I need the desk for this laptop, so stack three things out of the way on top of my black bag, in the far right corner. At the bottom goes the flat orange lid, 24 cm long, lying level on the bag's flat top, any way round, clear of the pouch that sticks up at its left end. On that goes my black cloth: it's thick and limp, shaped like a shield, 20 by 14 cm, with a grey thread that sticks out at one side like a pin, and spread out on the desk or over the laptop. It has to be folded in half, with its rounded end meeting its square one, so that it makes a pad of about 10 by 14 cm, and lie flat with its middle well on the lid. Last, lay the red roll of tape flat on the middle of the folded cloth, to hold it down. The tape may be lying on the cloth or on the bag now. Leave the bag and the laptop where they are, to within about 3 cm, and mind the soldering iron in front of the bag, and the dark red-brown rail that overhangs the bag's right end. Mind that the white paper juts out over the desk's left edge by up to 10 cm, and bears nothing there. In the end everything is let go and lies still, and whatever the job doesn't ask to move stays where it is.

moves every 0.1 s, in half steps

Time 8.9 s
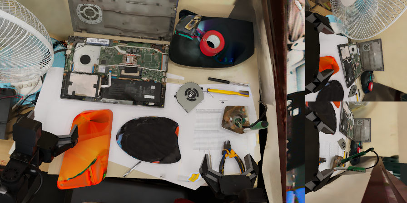C574 R567685269499527596600500501107e564624146 L456684289522556580596504471107e418626170

L545488525500512500500
L591476547498522498500
L613460564502526498500
L614458566502528498500e495574612
L614460566502528498500e502570625
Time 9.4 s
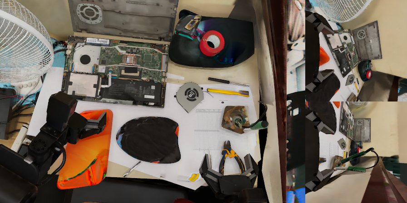C574 R567685269499527596600500501107e564624146 L479679300537558572588502453107e418639188

L612458567503528497500
L613464564502526498500
L611468565500526498500
L613470564502528498500
L609476563502526500500
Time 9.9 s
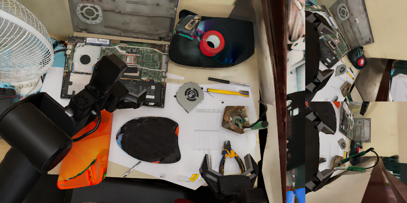C574 R567685269499527596600500501107e564624146 L507672316554558561574501433107e427651220

L608486559500526500500
L608490559500526500500
L606498560500526502493
L606500560500528502493e541470618
L604508560500528502490e542460613
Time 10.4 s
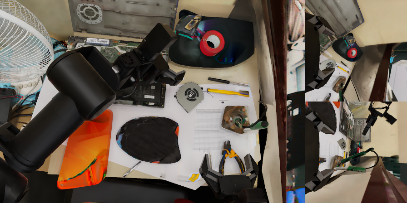C574 R567685269499527596600500501107e564624146 L534672330568558545556500417100e440648249

L600512561500526502494
L603516556498526502493
L600516559501524504495
L600518559501524504493
L599520557501526504495e592400590
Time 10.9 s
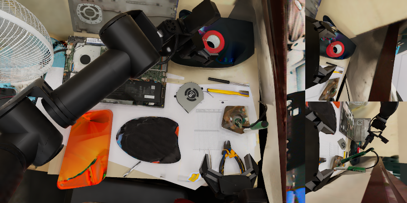C574 R567685269499527596600500501107e564624146 L562677343577559527534498406090e457635270

L554512537501514504500e553428560
L501504524504502507500
L497504503
hold
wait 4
L502514502
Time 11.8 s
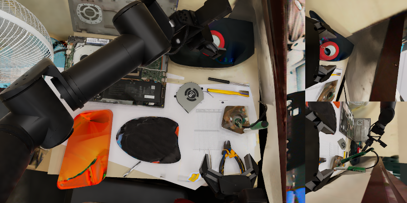C574 R567685269499527596600500501107e564624146 L566678347576560524531500405089e463627277

L503524503
L501528504
L501522504
L500516502
L498514502
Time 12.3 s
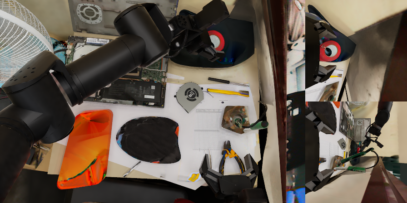C574 R567685269499527596600500501107e564624146 L566683347576560524531499405089e465624278

L500512502
L500514502
L498512502
L497510503
L500504502502500502471
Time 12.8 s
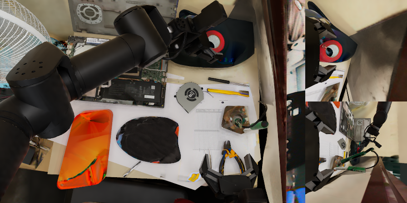C574 R567685269499527596600500501107e564624146 L566687347576560524531500405085e465621280

L500500502502500502471
L500498500500500500480
L500498500500500498485
L500498502500500500485
L500500502500500500485
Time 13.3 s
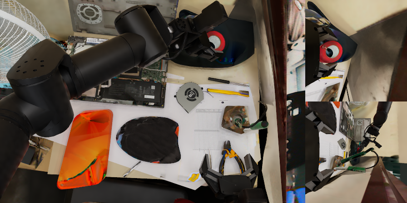C574 R567685269499527596600500501107e564624146 L566686347576560524531500405075e466620281

hold
hold
hold
hold
L498464498
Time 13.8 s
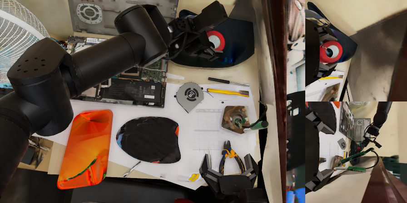C574 R567685269499527596600500501107e564624146 L566686347576561524531500405075e463620281

L495430495
L468434478502496498490
L443460456502490498490
L417496433498488498490
L410504420498488498490
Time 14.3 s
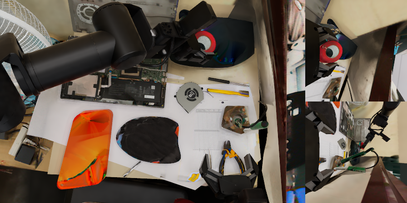C574 R567685269499527596600500501107e564624146 L552675339573560532539501408075e441623281

L402516422498488498490
L403522426498488498490
L403536436498488500490
L407542441498488498490
L407554451498488498490
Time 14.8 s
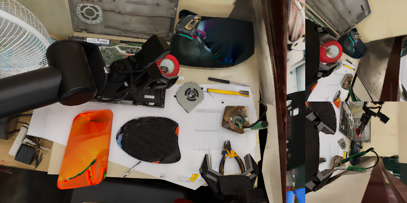C574 R567685269499527596600500501107e564624146 L530681325570559540549501413075e416628269

L407564460498490500490
L410572465498490502490
L416576466498492500490e455512438
L447578475e483522453
L473578488
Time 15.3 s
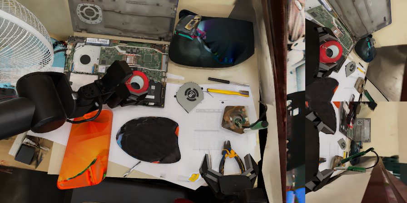C574 R567685269499527596600500501107e564624146 L510698318567559545555501417075e404630255

L494544493
L498518492
L501502496
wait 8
L500504500
L500510500
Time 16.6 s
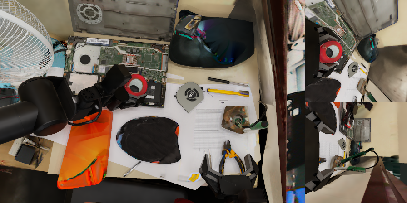C574 R567685269499527596600500501107e564624146 L509704317567559545555500417075e406632254

L498514500
L500512500
L500512500
L500512500
L498514500
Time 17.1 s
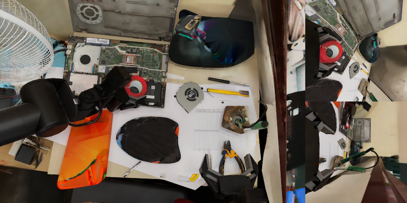C574 R567685269499527596600500501107e564624146 L509706317567559545555500417075e407633254

L498512500
L500500500
L500500500500500500490
hold
hold
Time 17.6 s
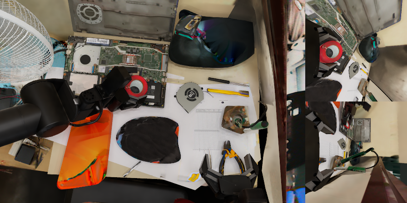C574 R567685269499527596600500501107e564624146 L510706317568558545555500417075e407633254

hold
hold
L498500500500500500514
hold
L498500500500500500515
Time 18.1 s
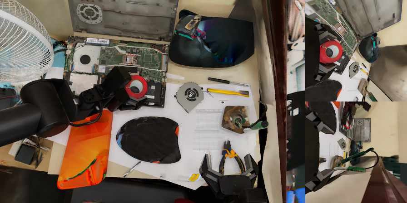C574 R567685269499527596600500501107e564624146 L509706317568558545555500417087e406633254

L498500502500500500507
L490466494
L480434486
L466432467513502503500
L456446451522504505500
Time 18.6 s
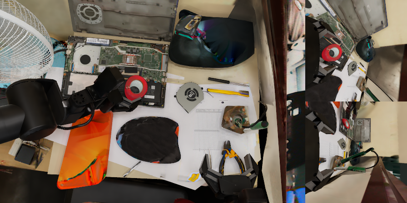C574 R567685269499527596600500501107e564624146 L504695313567557548555506417091e398627251

L442472415527506508493
L430482399533508511493
L427490387532508513489
L426488392534508513493
L428488389533508511491e455448445
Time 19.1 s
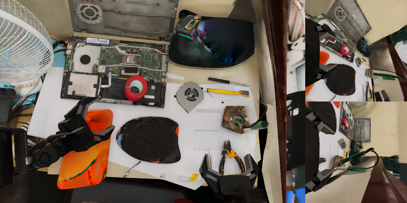C574 R567685269499527596600500501107e564624146 L485689290565544562548540422080e383614239

L424490390531508511494e462450451
L424488392532506513490
L425490394532506513493
L428490391533508511491
L425492396534506513494
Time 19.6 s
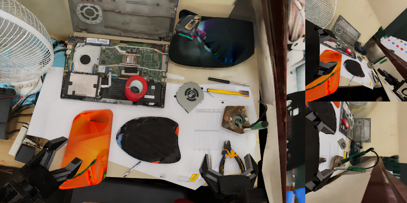C574 R567685269499527596600500501107e564624146 L468684267565529571539567437068e376603230

L432506399535506519491
L439518403540508522494
L450534409545508527492
L458550415550506530494
L472562422552506529492
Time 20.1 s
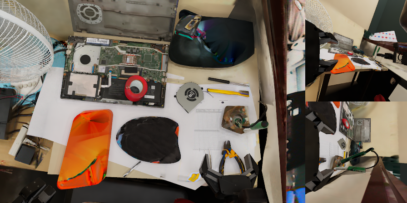C574 R567685269499527596600500501107e564624146 L452691243565509576516595475056e379611222

L477572427550506532495
L488570449536506525495e547568436
L495568470524504517500e545556445
L498566500514498509500
L509566512505500503500
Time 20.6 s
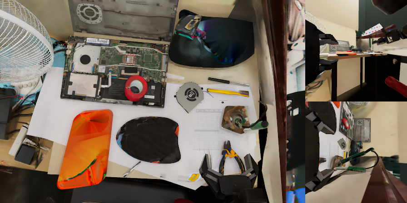C574 R567685269499527596600500501107e564624146 L450708234567500574500600499050e390627210

L508538517
L501510512
L499500504
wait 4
L517498523
L536498539
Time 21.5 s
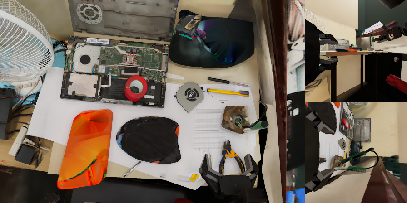C574 R567685269499527596600500501107e564624146 L452711237567501574500600499050e393630211

L546494547
L546494547
L529494528502500500460
L510496510502500500460e500500492
L502500500500500500462e499498488
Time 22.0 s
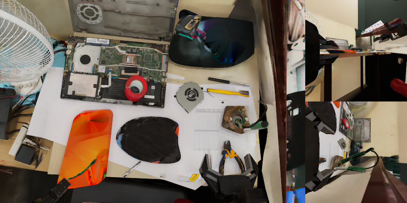C574 R567685269499527596600500501107e564624146 L460710245567499574500600501016e394631213

L499500496498498500480
L501500496498500500488
L501500496500500500488
L500502498500500500488
L502500483
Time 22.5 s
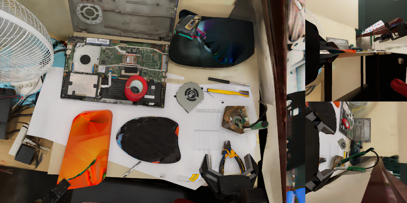C574 R567685269499527596600500501107e564624146 L460710245567500575500600501013e394631212

L503500467
L505500458
L505500458
L502500475500500500523
L502500489500500500523
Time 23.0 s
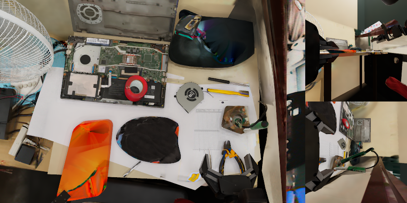C574 R567685269499527596600500501107e564624146 L461710237566500575500600500022e395632209

L500500498500500500518
L502500498500500500505
hold
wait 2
L499500513
L497498523
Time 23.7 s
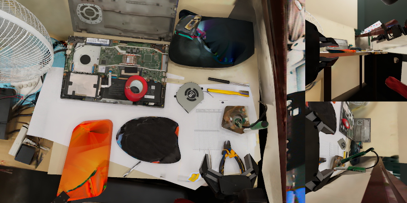C574 R567685269499527596600500501107e564624146 L461710238567500575500600500034e395632209

L496498530e494494499
L499498521e496496493
L497500513
L498500511
L499498515
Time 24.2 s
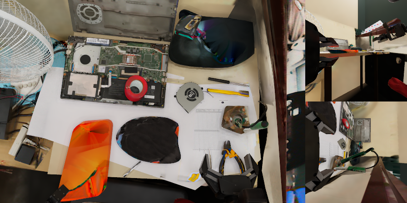C574 R567685269499527596600500501107e564624146 L460710242567500575500600500034e394631209

L500498518
L500498518
L500498516
L499498513500500500466
L500500508500500500466
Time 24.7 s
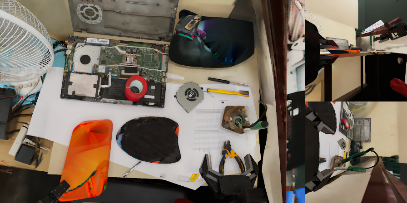C574 R567685269499527596600500501107e564624146 L460710244567500574499600500018e394631210

L499500504500500500478
L499500504500500500487
L501500504500500500487
L501500504500500500487
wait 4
L500464502
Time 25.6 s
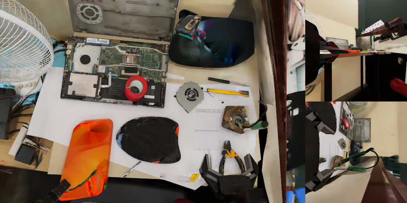C574 R567685269499527596600500501107e564624146 L460710245567500574499600500014e393631210

L503430503
L516418507
L528420514500502498490
L540436524502504498490
L547456528502504498490
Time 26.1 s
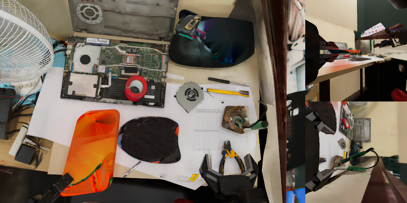C574 R567685269499527596600500501107e564624146 L466692250568501573499600500014e385621214

L551462534502504498490
L551462536502504498490
L551462536502504498490
L554462537502504498490
L534474525
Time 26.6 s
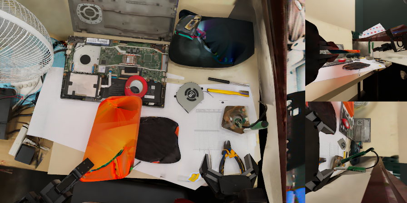C574 R567685269499527596600500501107e564624146 L479684258571501571499600500014e385621217

L534474525502504500490
L546470532
L554462541502504498490e507512505
L537474526
L533478529
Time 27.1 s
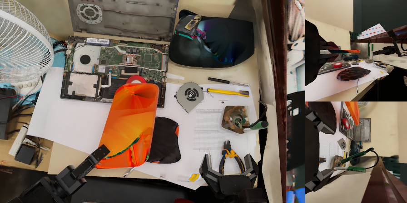C574 R567685269499527596600500501107e564624146 L488678266573500569499600500014e386623219

L546478532500504498490
L555468545503504497490
L534478531
L536482531
L546484541500502498490
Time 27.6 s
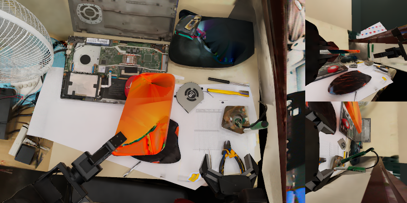C574 R567685269499527596600500501107e564624146 L500674275574502567499600499014e390628222

L554478549
L532484532
L534490531
L545494543502502500490
L553486553
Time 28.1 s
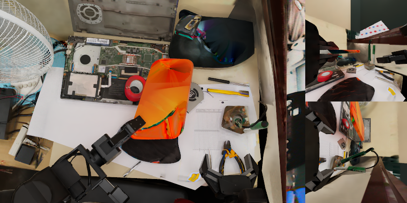C574 R567685269499527596600500501107e564624146 L511672285575501566499600500014e397634226

L531492538
L533494536
L543502546
L552494556
L531496538
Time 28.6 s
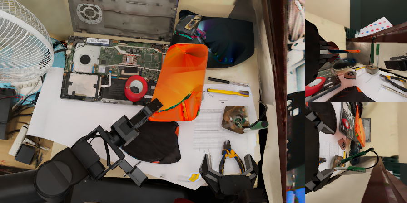C574 R567685269499527596600500501107e564624146 L521671295575500566500600500013e406641232

L533496538
L543502546
L552496556
L533498538
L533496538e536514512
